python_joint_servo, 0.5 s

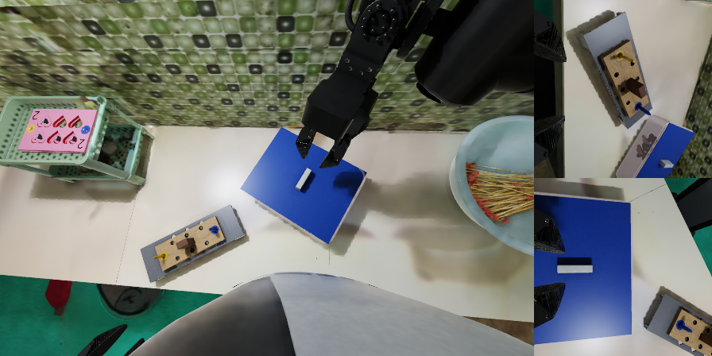R joints -73 -37 79 -120 -3 20 89, 294 -20 208, -30 16 -94, 49 87 0, 33. L joints 109 14 23 -112 45 -32 -47, -80 343 139, 66 -38 -64, -16 -91 38, 60. Camera 144 44 607, 26 8 -96, 6 -100 -6
right.servo_j([-1.270, -0.653, 1.387, -2.095, -0.044, 0.344, 1.560])
right.gripper.move(0.033)
left.servo_j([1.903, 0.247, 0.402, -1.956, 0.780, -0.562, -0.823])
left.gripper.move(0.060)

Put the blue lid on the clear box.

finish()
